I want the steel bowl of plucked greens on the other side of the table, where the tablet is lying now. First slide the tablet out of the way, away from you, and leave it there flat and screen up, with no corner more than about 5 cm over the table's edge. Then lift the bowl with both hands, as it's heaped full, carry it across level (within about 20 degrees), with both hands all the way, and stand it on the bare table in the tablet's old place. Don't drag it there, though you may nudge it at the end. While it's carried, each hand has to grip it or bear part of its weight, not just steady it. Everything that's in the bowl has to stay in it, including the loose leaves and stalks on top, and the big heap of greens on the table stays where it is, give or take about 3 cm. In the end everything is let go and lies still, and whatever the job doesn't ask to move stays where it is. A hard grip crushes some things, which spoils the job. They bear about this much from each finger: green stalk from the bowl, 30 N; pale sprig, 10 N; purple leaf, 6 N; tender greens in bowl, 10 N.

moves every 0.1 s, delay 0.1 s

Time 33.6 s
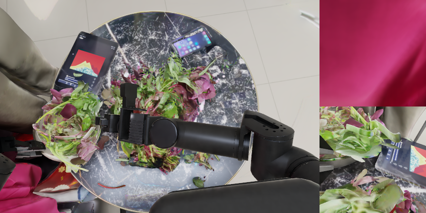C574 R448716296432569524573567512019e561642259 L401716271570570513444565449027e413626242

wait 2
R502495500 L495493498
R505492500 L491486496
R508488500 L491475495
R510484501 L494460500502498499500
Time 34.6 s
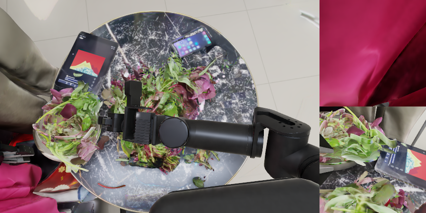C574 R453709295432569523573567513025e569642262 L398703266566574511442560445027e395600233

R504488500 L510477498499496503500
R506487502 L516476498501496502500
R508485500 L524479492498496505500
R508484501 L526477492499495504500
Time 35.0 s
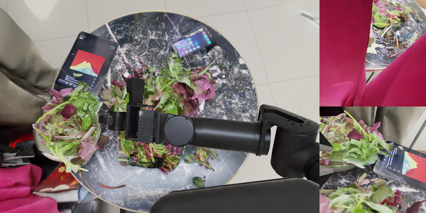C574 R455704295432570523573567513029e573641263 L404694263560579511441553439027e388591218

R509484501 L528482493500495504500
R511483501 L531486491499494505500
R511484502 L531487490498495504500
R511485501 L532490489498495504500
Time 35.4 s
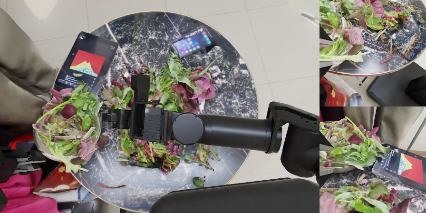C574 R459697295432569523573567513029e579640264 L415689259552585512442545432027e387591197

R513486499 L533493489498495505500
R513487500 L533495487498495504500e504497475
R514489500 L532497488498496504500e503494482
R513490500e514501495 L529500485496497505500
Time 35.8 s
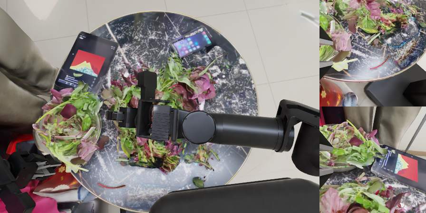C574 R464692295432569523573567513029e585639264 L427686256544589513444539427027e389591185

R512493500e512502495 L526499488497497503500
R509494498 L522499491498497502500
R506497499 L513500494
R504498499 L511500495499499501500
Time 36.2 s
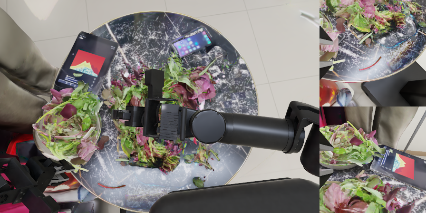C574 R468689295432569523573567513029e590639263 L436686252539591511446533423027e390591181

R505498499 L509501495499499502500
R505498499 L511500495499499502500
R505499499 L508500496
R504499499 L508500496499499501500
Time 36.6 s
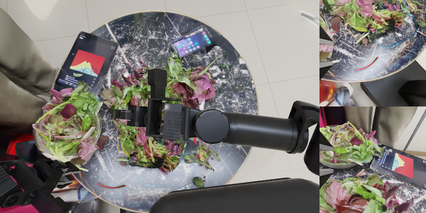C574 R470688295432569523573567513029e592639263 L440686251537592511447530421027e390591180

R504499499 L507501497
R503499499 L508500497499500501500
R503499499 L507500497
R502499499 L505500498
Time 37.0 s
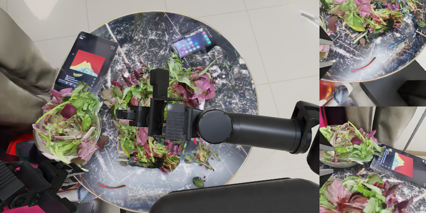C574 R471688295432569523573567513029e593639263 L442686250535593510447528420027e390591180

L502500498
hold
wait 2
Le504511491
Le509523483
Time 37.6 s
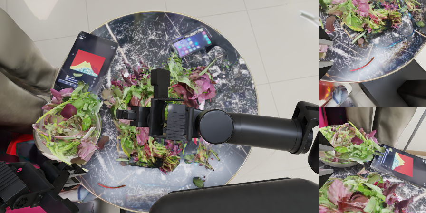C574 R472687295432569523573567513029e593638263 L443687249535593509446528420027e391592180

L501499505e512529481
L501499505e514531481
L502500501e517534481
L503502499e520538481
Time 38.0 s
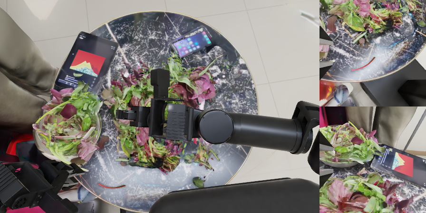C574 R472687295432569523573567513029e593638263 L442686250534593510447528420027e395600173

L505502500e523541482
L505501501e525542484
L505500502e527543486
L504501502e529543488
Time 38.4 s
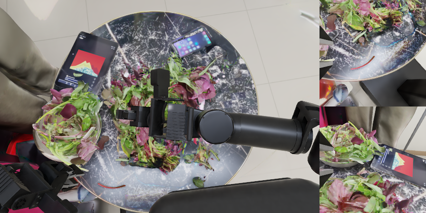C574 R472687295432569523573567513029e593638263 L442686249534593510447528420027e401611168

L505501502e531542490
L504501501e533541492
L503500501e535540494
L503500501e536539497
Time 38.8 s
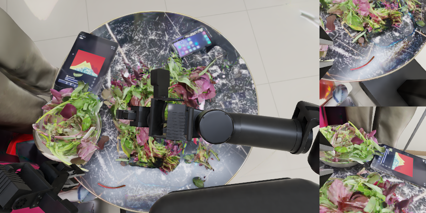C574 R472687295432569523573567513029e593638263 L443686249535593510447528420027e410623165

L503501501e537538499
L502501501e538537501
L502500501e539536504
L502500501e540534506
